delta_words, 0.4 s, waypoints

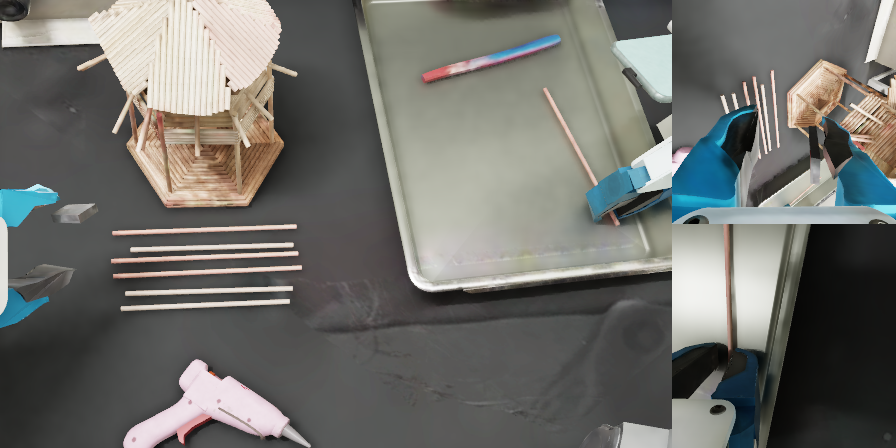R 371 684 351, -19 98 10, 93 15 33, 15. L -158 570 236, 28 79 55, -4 -56 83, 28. Camera 697, 10 90 42, 99 -11 0

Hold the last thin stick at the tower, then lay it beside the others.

R right 2 down 4 ccw 1 tipright 1 close 15 L right 1 tipaway 0 close 1
